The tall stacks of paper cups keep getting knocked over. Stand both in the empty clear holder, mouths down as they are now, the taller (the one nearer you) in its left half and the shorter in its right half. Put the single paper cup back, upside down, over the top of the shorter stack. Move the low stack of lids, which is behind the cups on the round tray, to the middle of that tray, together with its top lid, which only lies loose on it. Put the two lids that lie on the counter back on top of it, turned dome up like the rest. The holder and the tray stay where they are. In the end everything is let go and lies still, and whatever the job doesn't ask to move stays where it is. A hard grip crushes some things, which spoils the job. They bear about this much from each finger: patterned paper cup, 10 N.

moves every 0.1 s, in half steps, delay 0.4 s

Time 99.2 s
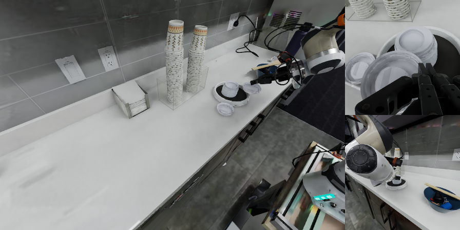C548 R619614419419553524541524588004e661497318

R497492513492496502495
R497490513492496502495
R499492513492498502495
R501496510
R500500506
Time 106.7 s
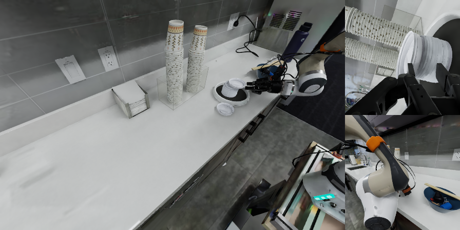C548 R616622423404513527518597519034e666512343

R497486480492496508500
R497486480494496508500
R499488482495496505500
R500492485497496503500
R502494491
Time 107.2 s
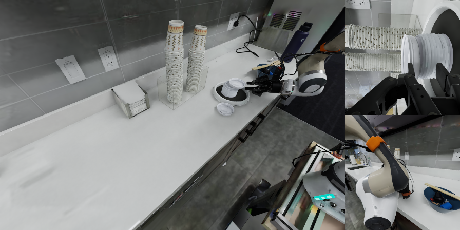C548 R616622423404512527513599500034e666512343

R501496496
R500496498
R498496499
R498496500
hold
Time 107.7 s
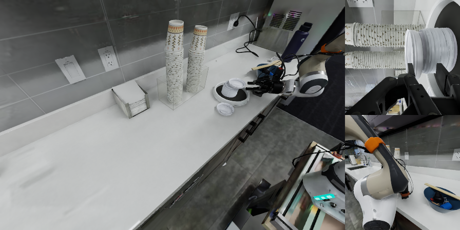C548 R616621421404510525509600497034e667512343

hold
hold
hold
hold
hold
hold
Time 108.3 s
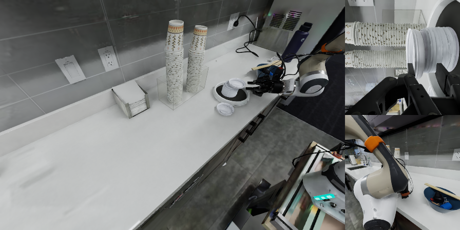C548 R616620421404510525509600497034e667512342

R491504504
R480504509
R469506514
R464506520
R463506524
R466504527
R468504529
R471504530500506498500
R480504528500506498500
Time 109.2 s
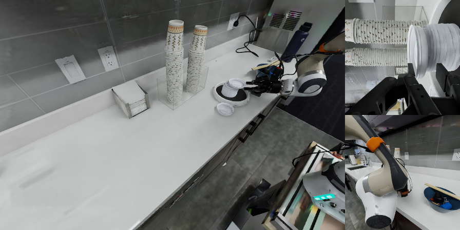C548 R612620420403509523509600497034e666512342

R486504526500506498500
R492504525500506498500
R496504524500506498500
R495506522501506498488
R495506522501506498488
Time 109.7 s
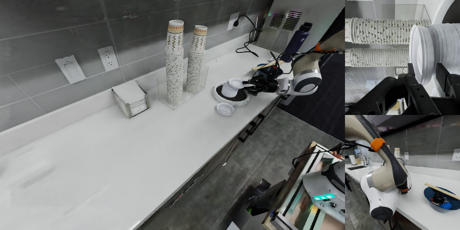C548 R608619421403510522509600497034e665512342

R494504518502506500491
R495504512
R498504507
R500506502
R500506502
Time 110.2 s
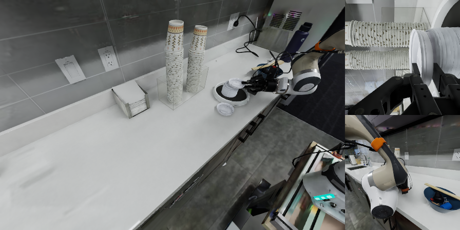C548 R607619423403510523510599497022e664512342

R500504502
R500504500
R500504500
R500504500500498500492
R500504500500498500492
R500502500500498500494
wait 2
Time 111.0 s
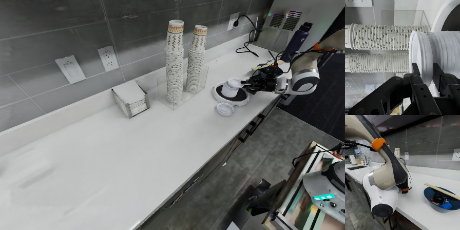C548 R607619424404511525510599497021e664512343

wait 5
R497484497507498496500
R495468497513498493500
R491444498524496488500
R487422499530494482500
R489420497530496480500
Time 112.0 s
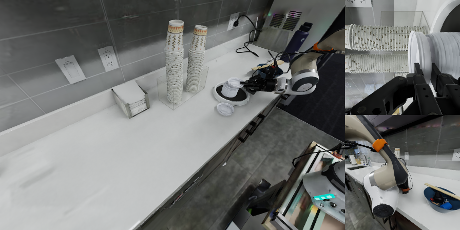C548 R607620425404511525510599497016e664512343

R490426492526498481500
R495448487556494477500
R499472482588488471500
R503490481613484467500
R504500483625482464500
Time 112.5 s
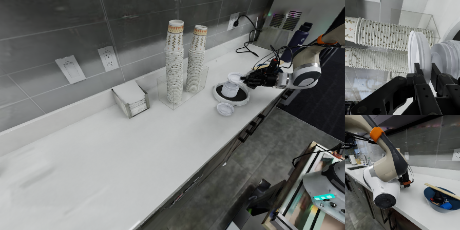C548 R605611427404512524515598512016e663509339

R504500484631482462500
R505500486633482462500
R505498488633482464500
R504496491635482463500
R504496493635484463500
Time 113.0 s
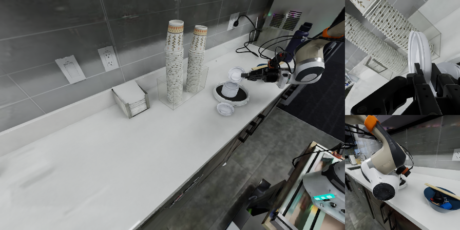C548 R604607426404514523526569567015e662505334

R504494493636484465500
R505492495634484466500
R505492495634484466500
R505490495634484468500
R505488495634484468500
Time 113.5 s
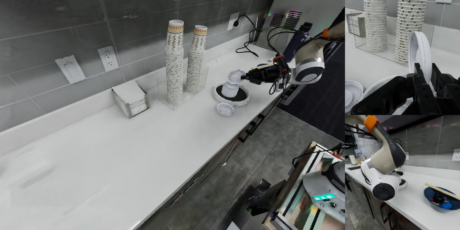C548 R604607426404515522520487597015e662505334

R505486497634484468500
R505484495635484470500
R503484495596490480500
R503482495557496490500
R504480493526500497500
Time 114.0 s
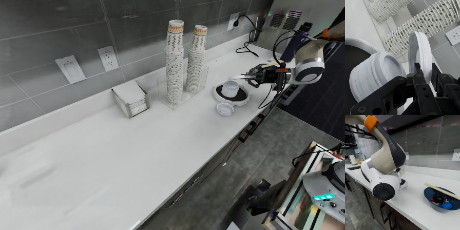C548 R604608426404516522497415552015e662505334

R504480493511502501500
R505480495505504503500
R504480493503504503500
R502482493
R502486493
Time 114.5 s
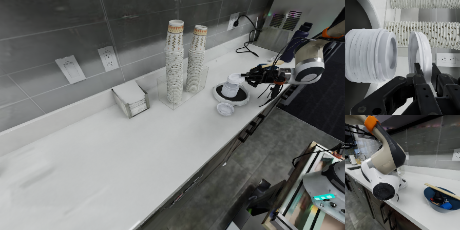C548 R604609426404517522484402506015e662505334

R501492496
hold
hold
hold
R499504502
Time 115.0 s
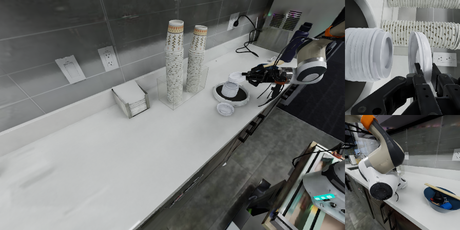C548 R604606425404516524485401504015e662504332

R499504502
R499504502
R500504502
R500504502
R500504502
R500504502
R489516505500500498500
R479528505499500496500
R477528506
R475536508499500494500
R480538511498500492500
R483538515498502490500
R486530516500502492500
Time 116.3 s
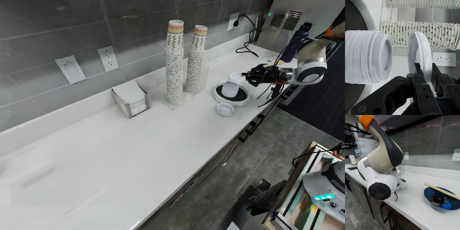C548 R603607424404515524485401504015e662504332

R489528515500502494500
R493528514500500494500
R497528513500500494500
R497528513
R499530513
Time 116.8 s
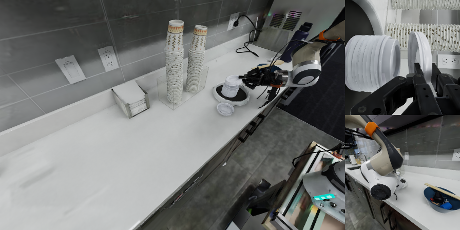C548 R600611424404517524484401505015e660506334

R499526513
R499522513
R499516513
R499512513
R499510513
